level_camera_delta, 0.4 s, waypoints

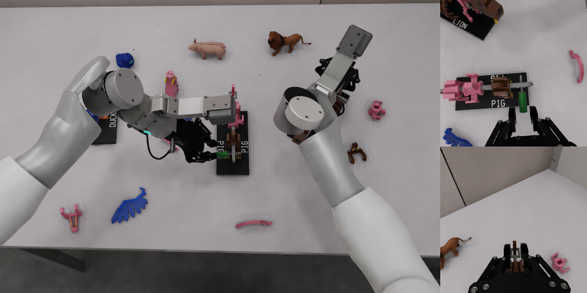R 261 697 504, 52 39 76, 82 1 -57, 15. L -24 743 325, 57 82 0, -1 0 -100, 21. Camera 848, -1 91 41, 100 1 0

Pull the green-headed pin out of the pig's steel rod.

R500500500500500500499 L510515499500500500501
